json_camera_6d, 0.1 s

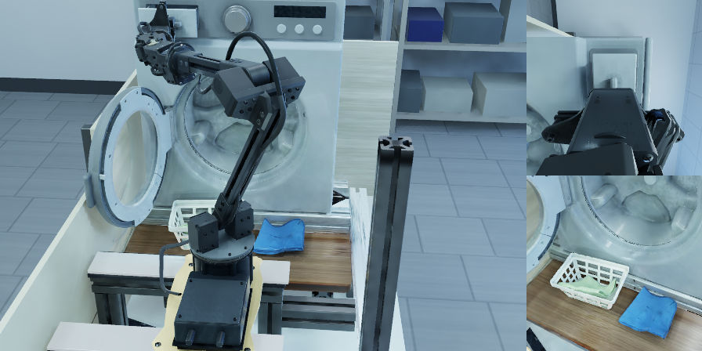R -168 -258 1123, -6 -47 88, 0 -88 -47, 7. Camera 741, 0 -88 -48
{"arm": {"position": [-0.168, -0.258, 1.123], "rotation": [-0.998, 0.026, -0.054, 0.003, -0.883, -0.470], "gripper": 0.007}}

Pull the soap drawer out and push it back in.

{"arm": {"position": [-0.163, -0.271, 1.149], "rotation": [-0.998, 0.026, -0.051, 0.001, -0.884, -0.468], "gripper": 0.000}}
